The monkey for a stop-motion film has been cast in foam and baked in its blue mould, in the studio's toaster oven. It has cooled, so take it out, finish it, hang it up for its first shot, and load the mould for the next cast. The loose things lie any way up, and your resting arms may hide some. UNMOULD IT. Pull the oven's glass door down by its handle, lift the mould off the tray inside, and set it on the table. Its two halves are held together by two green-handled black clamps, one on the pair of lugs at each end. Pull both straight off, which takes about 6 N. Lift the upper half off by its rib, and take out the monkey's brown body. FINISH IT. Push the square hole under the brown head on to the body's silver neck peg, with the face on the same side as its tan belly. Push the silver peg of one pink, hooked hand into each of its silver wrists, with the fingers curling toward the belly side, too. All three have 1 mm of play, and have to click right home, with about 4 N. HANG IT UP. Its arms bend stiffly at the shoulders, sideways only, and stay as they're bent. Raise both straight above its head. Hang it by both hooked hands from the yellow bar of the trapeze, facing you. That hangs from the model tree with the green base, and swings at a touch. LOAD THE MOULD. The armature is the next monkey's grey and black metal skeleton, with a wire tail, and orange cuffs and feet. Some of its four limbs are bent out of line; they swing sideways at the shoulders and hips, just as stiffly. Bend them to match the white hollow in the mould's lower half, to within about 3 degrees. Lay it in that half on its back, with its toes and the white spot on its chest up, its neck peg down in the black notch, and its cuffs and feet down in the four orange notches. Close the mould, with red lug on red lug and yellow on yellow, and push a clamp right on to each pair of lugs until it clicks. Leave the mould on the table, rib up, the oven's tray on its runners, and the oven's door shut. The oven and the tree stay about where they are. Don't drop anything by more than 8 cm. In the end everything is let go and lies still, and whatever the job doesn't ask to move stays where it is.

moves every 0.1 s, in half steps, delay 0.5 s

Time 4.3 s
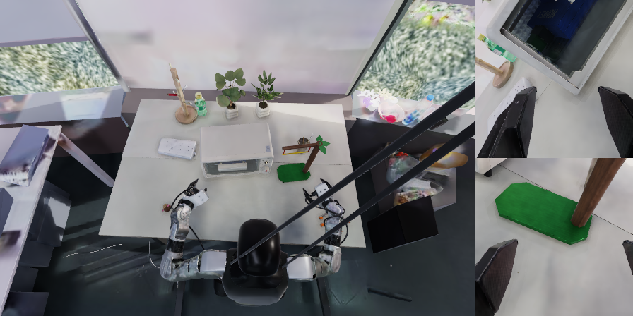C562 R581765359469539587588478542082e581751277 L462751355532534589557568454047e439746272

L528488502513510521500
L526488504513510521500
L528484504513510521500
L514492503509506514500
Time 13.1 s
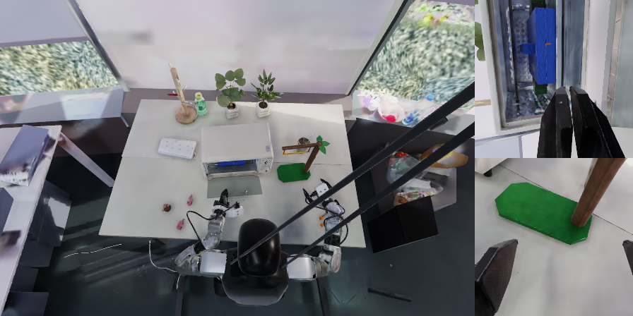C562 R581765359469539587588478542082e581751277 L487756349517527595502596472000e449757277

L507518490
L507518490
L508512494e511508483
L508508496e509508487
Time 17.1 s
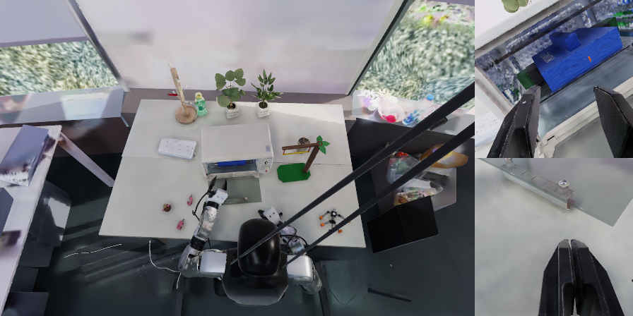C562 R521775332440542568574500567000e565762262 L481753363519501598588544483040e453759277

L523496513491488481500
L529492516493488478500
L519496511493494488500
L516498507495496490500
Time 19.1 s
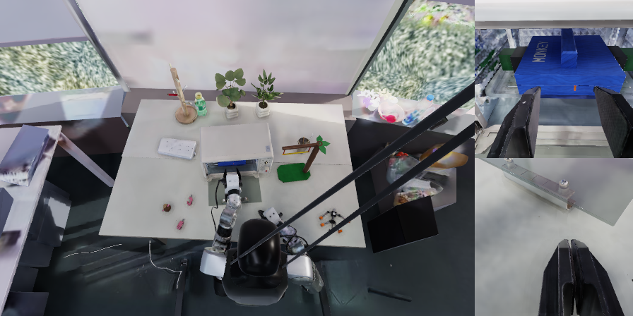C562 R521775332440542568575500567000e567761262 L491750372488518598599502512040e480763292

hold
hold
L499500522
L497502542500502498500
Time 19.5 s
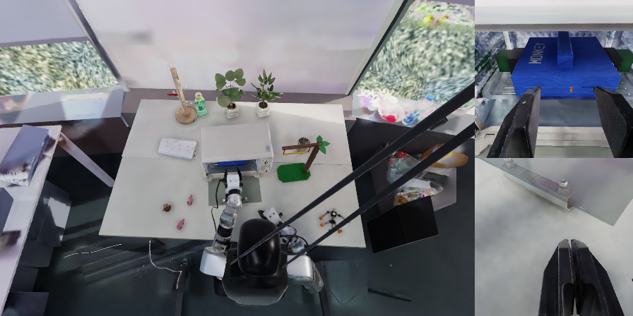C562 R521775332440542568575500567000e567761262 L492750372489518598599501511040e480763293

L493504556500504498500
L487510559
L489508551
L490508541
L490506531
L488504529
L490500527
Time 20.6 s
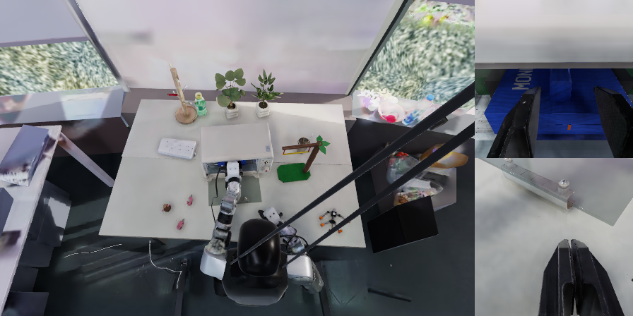C562 R521775332440542568575500567000e567761262 L492750386492518598600500508040e480758302

L496496502502500500484
L496496502500500500484
L496496502500500500484
L496496502
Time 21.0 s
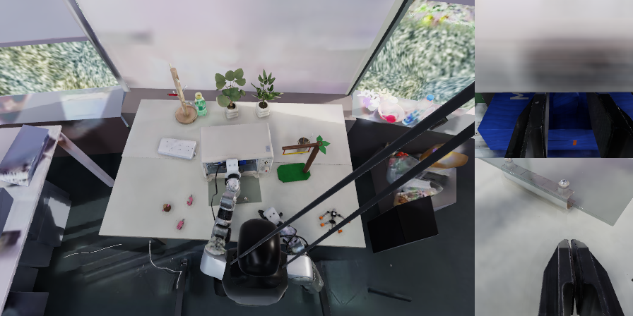C562 R521775332440542568575500567000e567761262 L492751390492519598600500509022e480756304

L496496500
L496498500
hold
L498488500504498500490
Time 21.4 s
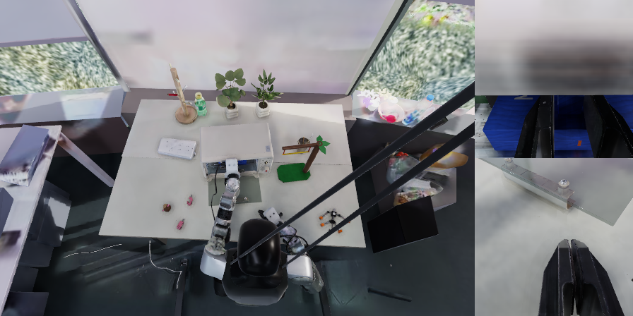C562 R521775332440542568575500567000e567761262 L491751390492518598600500508018e480756304

L498478500508498500490
L498470500510500501490
L500462500512500499490
L503462478512500499490
L507466453512500499490
L510470437510500499490
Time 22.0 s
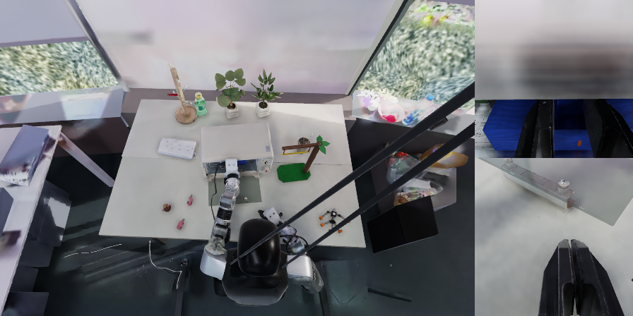C562 R521775332440542568575500567000e567761262 L491751390492519598600500508018e480756304

L516470433510502499490
L516466427510502497490
L513468421510500497490
L512470433510500499490
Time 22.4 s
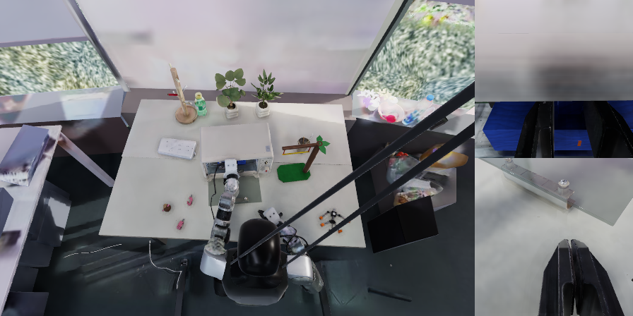C562 R521775332440542568575500567000e567761262 L490749388491518598600500509018e479757303

L512472433510502499490
L512476427510500499490
L510480435508500498490
L508478433508500498490
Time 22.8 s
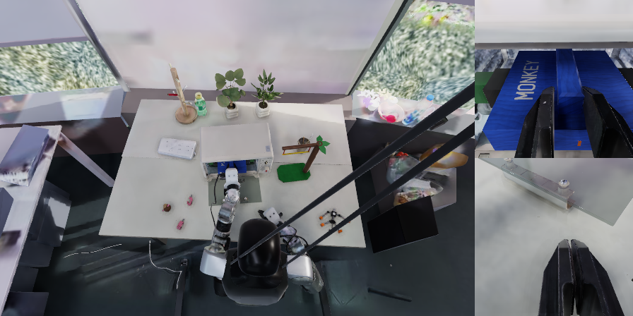C562 R521775332440542568575500567000e567761262 L491748375491518598600500509018e479762295

L504476426508500498490
L500482434508500498490
L477480449510500499490
L449478459514500499490
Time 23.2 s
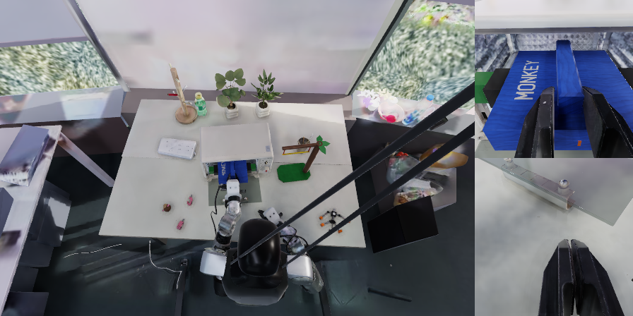C562 R521775332440542568575500567000e567761262 L493747365491516598600501508018e479765288

L440478464516500499490
L436476470516502495490e342450473
L434472472515504487490
L426476476513498485490
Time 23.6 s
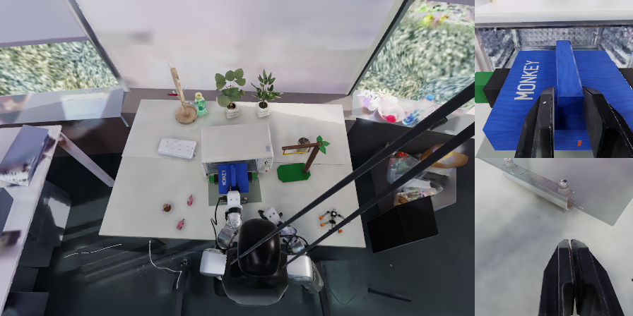C562 R521775332440542568575500567000e567761262 L493746352492515599600502507018e476766279

L421472479515498489490
L419466481518500495490
L417472481514500497490e466442428
L413476481510500497490e470438436
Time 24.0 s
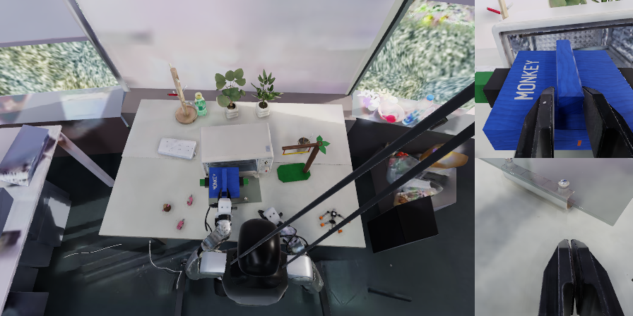C562 R521775332440542568575500567000e567761262 L484745347493509599599509506018e457762274

L413476481508504498490
L415478481506502498490
L413478481506504498490
L415480479504506498490
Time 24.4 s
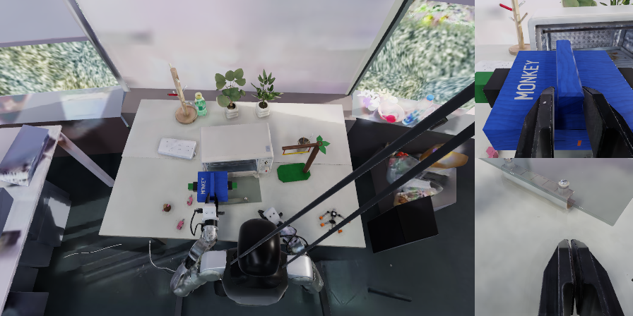C562 R521775332440542568575500567000e567761262 L470745342495508600600503505018e447753259

L417482479502504500490
L439480486
L447478489506500504490
L451482489504500504490
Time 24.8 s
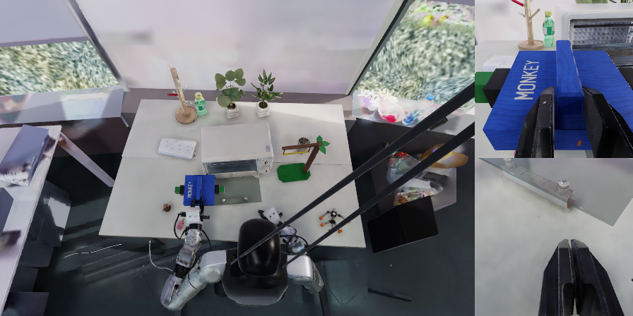C562 R521775332440542568575500567000e567761262 L457746338499510600600501501018e443743249

L449486485502500504490
L455484487
L461482490504498504490
L463480492
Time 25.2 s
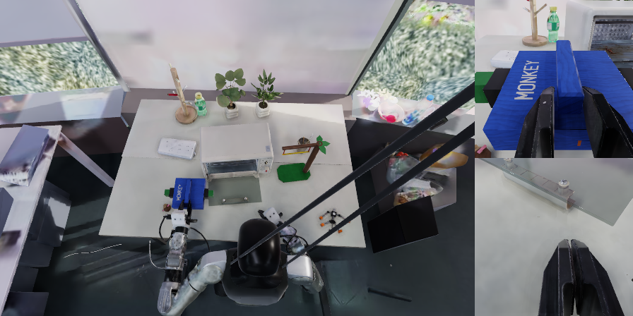C562 R521775332440542568575500567000e567761262 L446746335503512599600498497018e443738245

L465482490502498504490
L465482490
L467482490
L469482492504498504490
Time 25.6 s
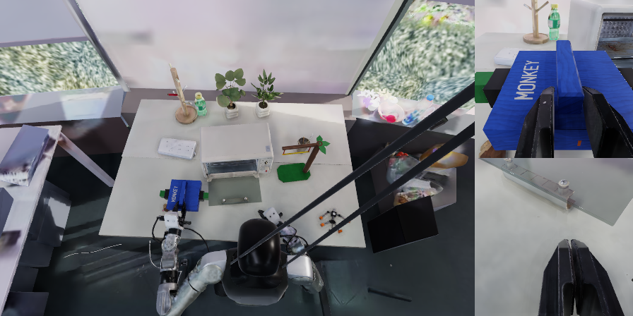C562 R521775332440542568575500567000e567761262 L441747334505513599600497495018e443737244

L474482494504498506490
L478480495506496506490
L482480495506494506490
L484480495506496506490
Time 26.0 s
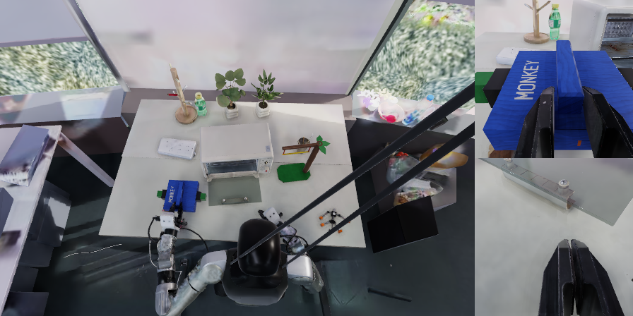C562 R521775332440542568575500567000e567761262 L438747333507514599600496494018e442736244

L484482495504496506490
L484480495504494506490
L486484497504496504490
L492488500
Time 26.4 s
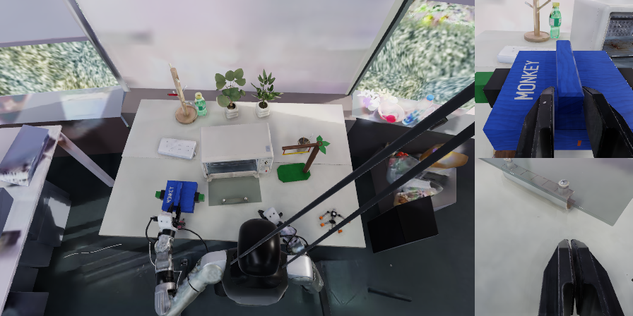C562 R521775332440542568575500567000e567761262 L436747333508514599600496493018e442735244

L496494500
hold
hold
hold
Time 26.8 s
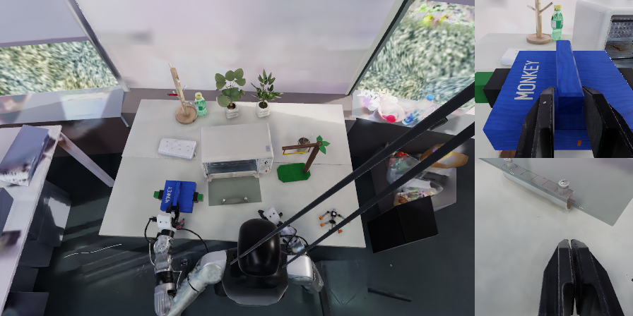C562 R521775332440542568575500567000e567761262 L435745332507513599600498494018e442735244

R497514516
R496528534
R493528549
R493520553
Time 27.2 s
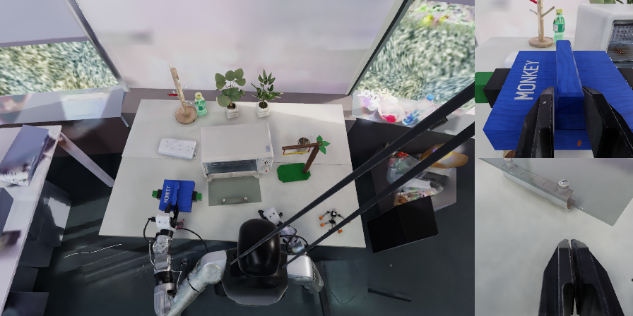C562 R521775332440542568575500567000e566761263 L434744332506512599600498494018e442734244

R495506550
R497498546
R500480528
R503456522
R501430518504506504500
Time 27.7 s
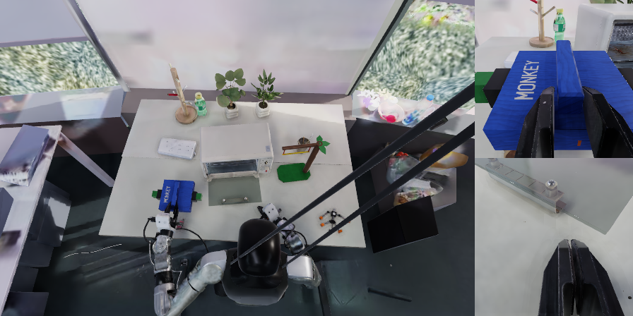C562 R520778337440542568575499566000e566762267 L434744332506512599600498495018e442734243

R497420516502508504500
R499434514502508502500
R499438518500510500500
R500438528500512500500
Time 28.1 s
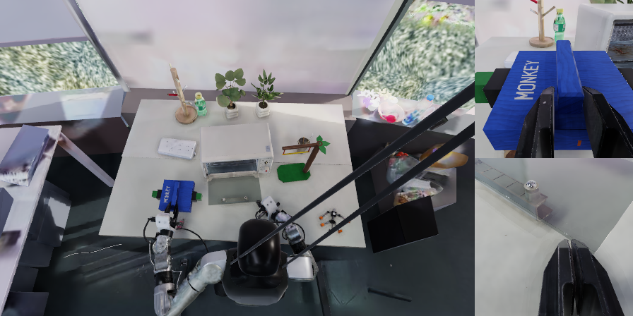C562 R519778345440544567574500567000e564762275 L434744332506512599600498495018e442734243

R500446526500510500500
R502452534498510500500
R501452544496512500500
R500460542498510500500
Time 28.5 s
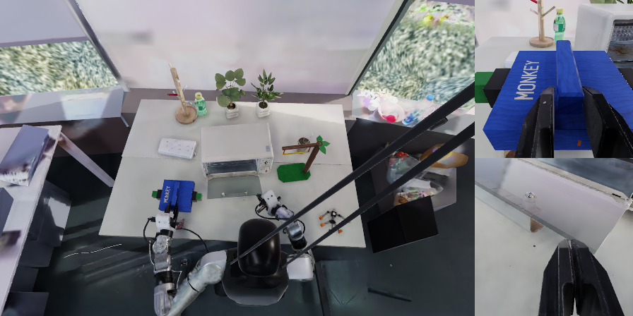C562 R519766348442542570577500564000e562761283 L434744332506512599600498495018e442734243

R501468546496510498500
R499470556496512498500
R499472552498512500500
R501482548498510500500 L527510510498496504490
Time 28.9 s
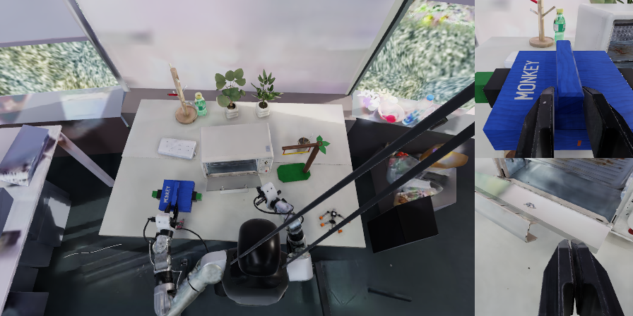C562 R518756353446541573580499560000e557758293 L434744332506512599600498495018e442734243

R499484550500508500500 L553520519496492508490
R497480552e502466530 L569530522493492512490
R502482536e507472522 L575532522491494513490
R501480518 L573534522491492513490
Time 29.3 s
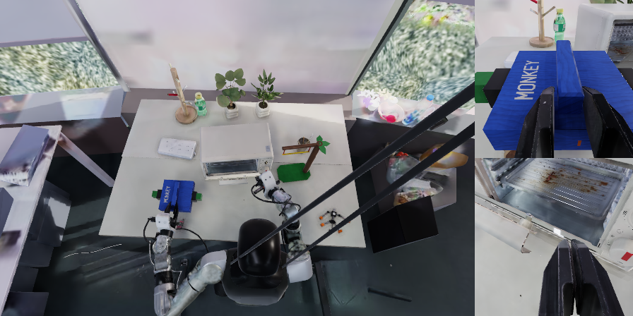C562 R517749361449541575583499556000e552753302 L434744332506512599600498495018e442734243

R500478508 L575532522491494513490
R509486485500494498540 L579532517493496510490
R514498465496486494540 L581532513493498510490
R513498455496482494539 L579530507494500508490
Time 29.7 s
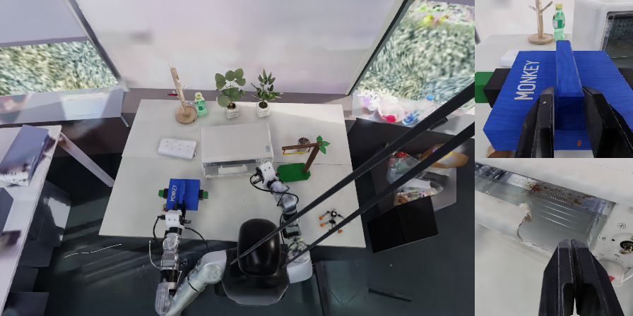C562 R518746370454542578586499551000e551748307 L442747335500514599600502499018e442736245

R509510457494476492519 L582532499494504506490
R506520460494472492506e557492485 L584532491496508502490
R502524464494472492500 L583526489498512500490
R492524460494468494500 L585522485502514496490
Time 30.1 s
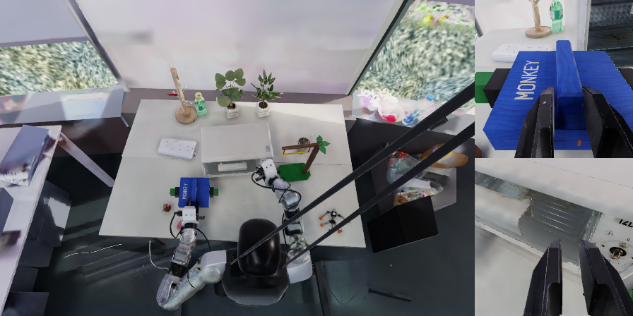C562 R520744370453543577585499552022e554746308 L454752339495518598600508504018e441741251

R494524462494468494500 L587518483504518494490
R500522466496470492500 L585516481504518494490e517522511
R500520466494470492500 L587514481504518494490e517522513
R502522464494470492500 L591516479504520492490
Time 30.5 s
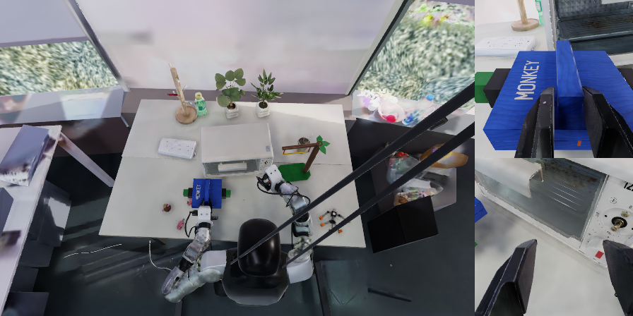C562 R524748363447549569578496562051e562745306 L467757340496521598599510502018e443748256

R504522468494474494500 L587514479506520492490
R506528464494470492500 L573524482506516494490
R510530459493464490500e537474480 L561534484506514494490
R514532459493464488500e535472480 L543532489504510496490
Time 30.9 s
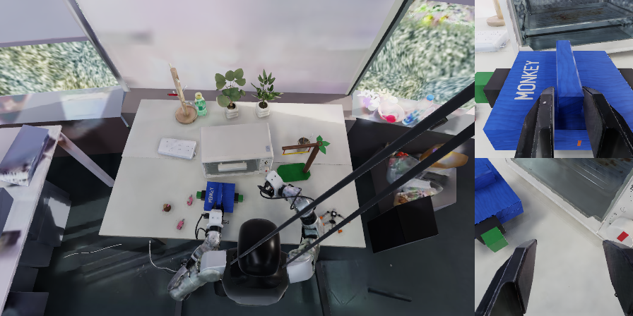C562 R524753356438555556565496576051e571744302 L479762338505522598600507494018e447752257

R510528463493468490500 L532520492504508498490
R504522470494474494500 L524508495504508498490
R507510488498486496500 L522506493502508500490
R508508494500490496500 L522506493500508500490
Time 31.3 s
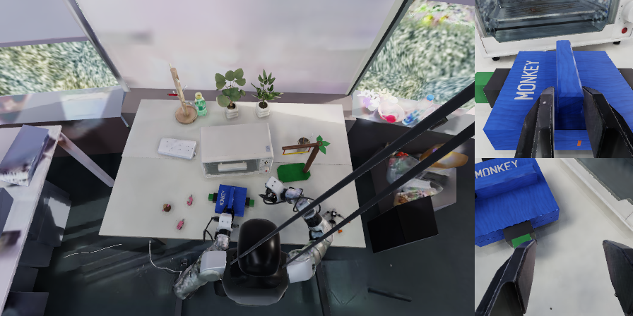C562 R525759349432562540549497587051e577741299 L490767335512521597599503487018e450756258

R510506493500492496500 L521506491500506500490
R512508493500492496500 L521508491500506500490
R512506495500492496500 L521508491498506502490
R510504497502492496500 L521510491496506502490
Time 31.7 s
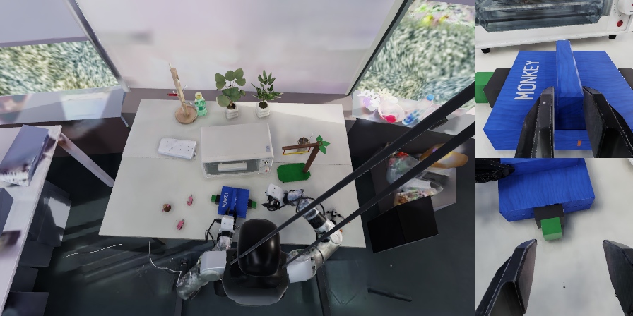C562 R526764341430567523531500595051e581737296 L492771335513519597599501486018e452757258

R510504497502492496500 L521512491496506502490
R510504497502494496500 L521512491496506502490
R510502501 L521512491496508502490
R508498506 L521512491496508502490
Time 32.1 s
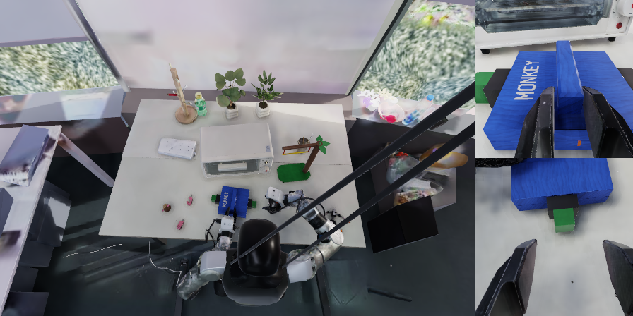C562 R526767338430569516524501597051e582737295 L492771335514517598599501486018e453757258

R507494510 L521512489496508502490
R505492510 L521512489494506502490
R507492510 L519512491494506502490
R507492510 L514510491496506502490
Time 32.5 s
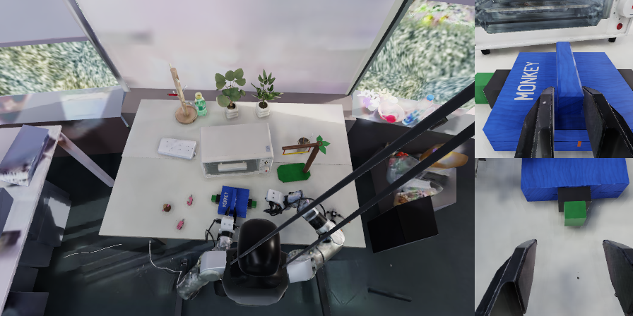C562 R527768336430571511518502598051e583736295 L492771335513516598599500486018e453757258

R505492510 L510510493
R502494508 L506508494
R502496506 L502508496
R500498504 L502506498
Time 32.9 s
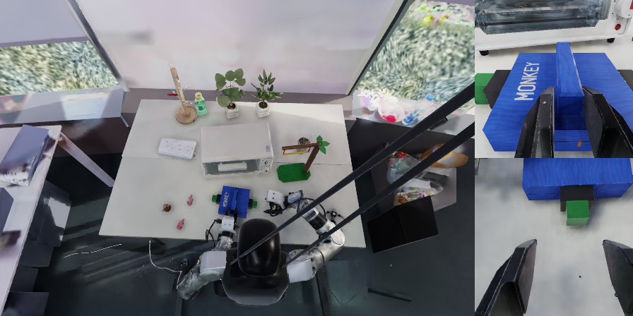C562 R527769336431571511517502598051e583736295 L493771335514516598599501486018e453758258

L502504500
L500504498
L500504498
hold
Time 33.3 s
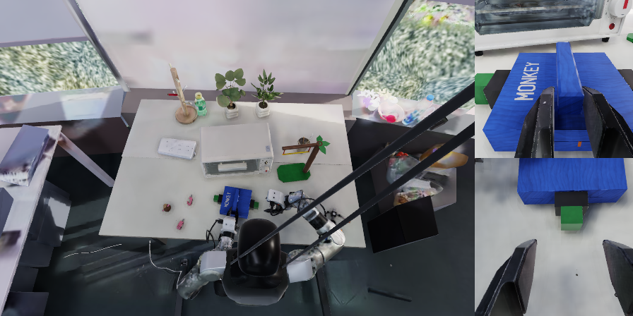C562 R528768336431571512519501598051e583736295 L494771335516516597599501484018e453758258

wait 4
R486522505500498500500
R473544510
R465560510
R465564512502498498500
R472552508
R482540503
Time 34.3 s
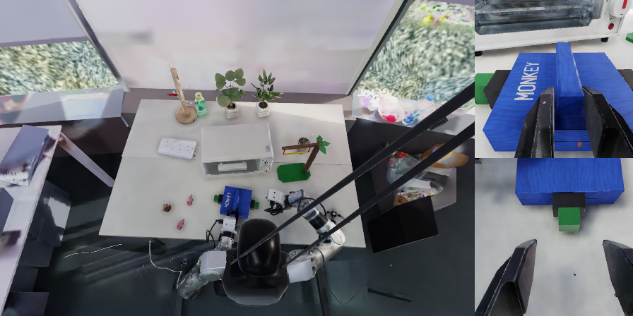C562 R528768337431571513519501598051e583736295 L494771335516516597599501484018e453758259

R490526501
R490520497
R494512496498500500460
R498508496498500500460
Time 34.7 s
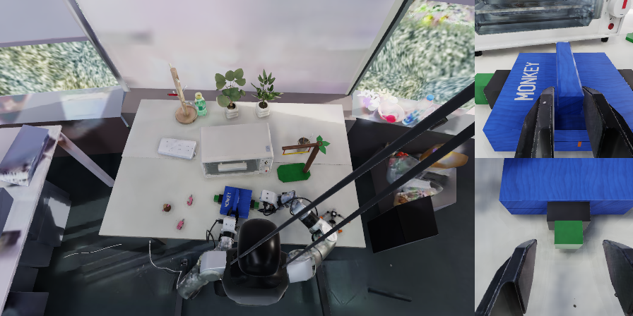C562 R521777339430570512517500599051e578741297 L494771335516516597599501484018e453758259

R500506494498500500465
R498504496498500500478
R498504496498500500478
R500504496498500500478
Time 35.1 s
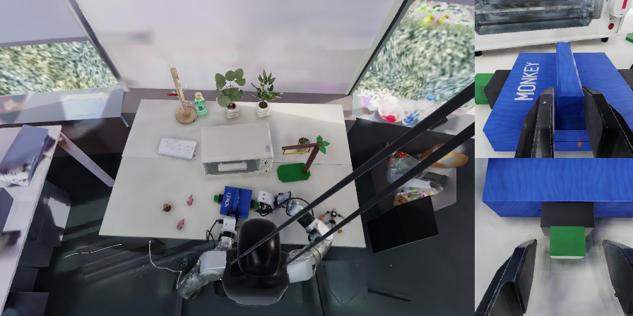C562 R519781340430571513517499599043e575743298 L494771335516516597599501484018e453758259

R498504496
R500504496
R500504496
R500504496
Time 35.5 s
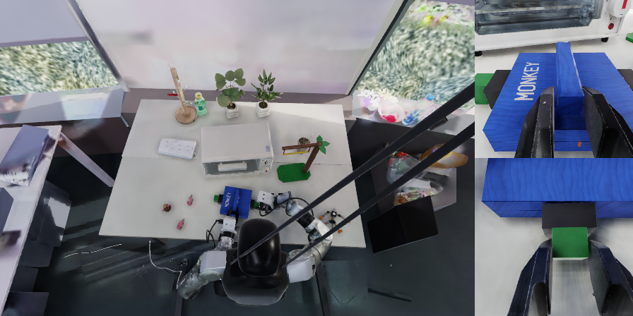C562 R519781340430571512517500599024e575744298 L494771335516516597599501484018e453758259

R508504496
R514502495
R522502493
R528502494
R530502494 L496502500
R532502496 L492502502
R534502496 L494502502
R536502494 L494504502
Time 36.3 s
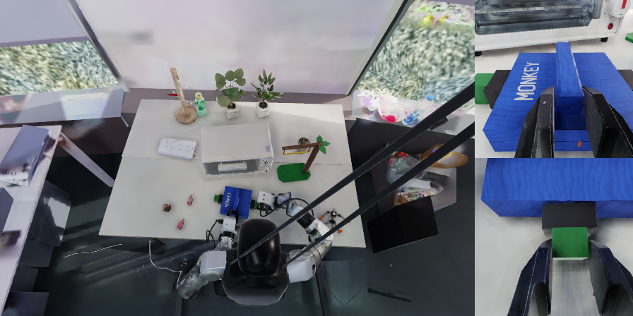C562 R519781340430570513517499599024e576744298 L495771335517516597599501483018e453758259

R534500494 L494502502
R532502496 L494502502
R528502498 L494502502
R522502499 L494502502
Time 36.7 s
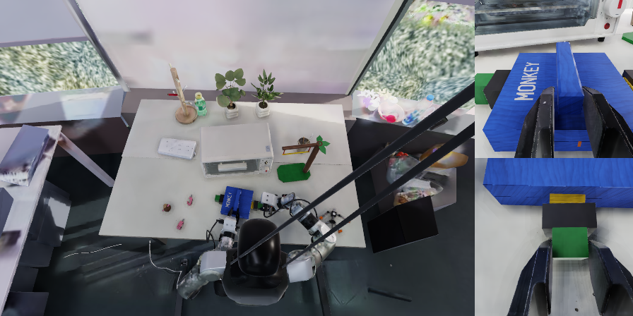C562 R523781339430570512517499599024e578743296 L495771334518516597598501482018e453758259

R522502499 L494502502
R524502497 L494502502
R526504496 L494502502
R526504496 L494502502
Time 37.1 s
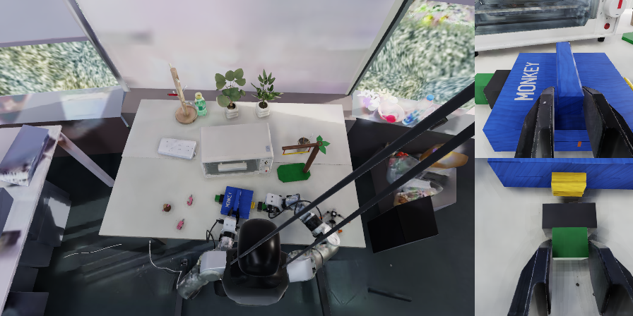C562 R527781338430570512516499599024e580742293 L495771334518516597598501482018e453758259

R520504499 L494502502
R516504499 L494502502
R514504499 L494502502
R512504499 L494502502
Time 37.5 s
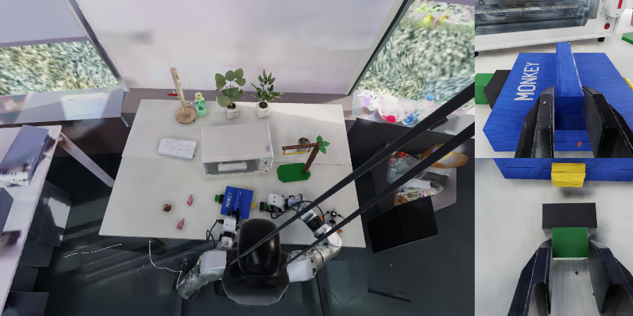C562 R530781337430570512516499599024e581742292 L495771334518516597598501482018e453758259

R512504499 L494502502
R512504499 L494502502
R510504499 L494502502
R508504500 L494502502
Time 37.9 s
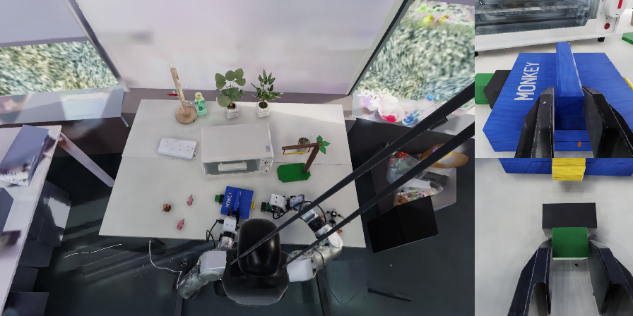C562 R531781337429570512516499599024e582741291 L495771334518516597598501482018e453758259

R504502500 L494502502
L494502502
L494502502
L494502502
L494502502
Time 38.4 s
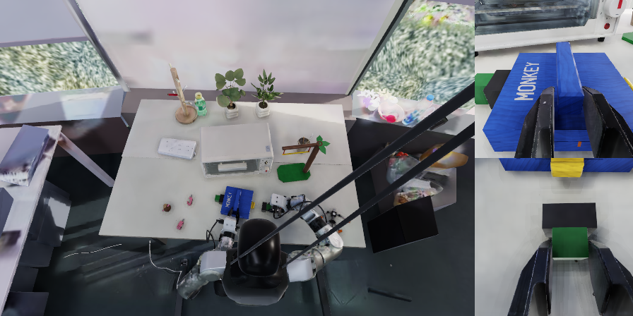C562 R532781337430570512517499599024e582741291 L495771334518516597598501482018e453758259

R502500500500500498520 L494502502498496500520
R502502500500500498520 L494502502498496500520
R500500500502498500515 L492496502500496498515
R492494502504498502500 L488498505502494500500
R492494502 L488496505502494500500
R492494502 L488498505502494500500
R494494500 L488498505
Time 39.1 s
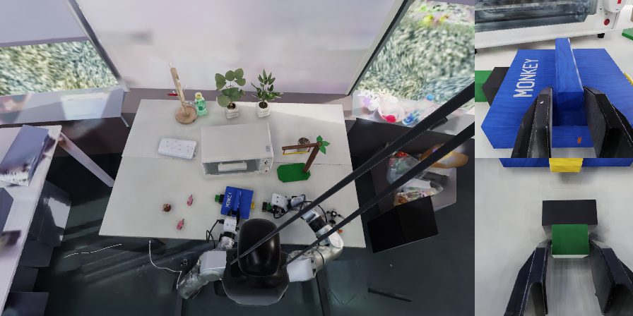C562 R533782337431571512518501598034e583741291 L496772334519517597598501480027e453758259

R512476499 L488470503500496500515
R528458496 L492444500498498502515
R496452500500500494500 L498440508494508506508
R452458503495502486500 L507440520494518508500
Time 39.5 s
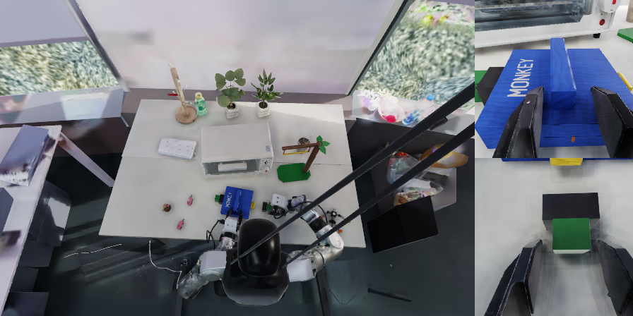C562 R533783337431572512518501598042e583741291 L497772334520517596598501480035e453758259

R448474501493502486500 L505460520494516508500
R452488499489504483500 L507468520494518506500
R444490501489506481500 L505470522492520508500
R442488503491504483500 L505470522494520508500
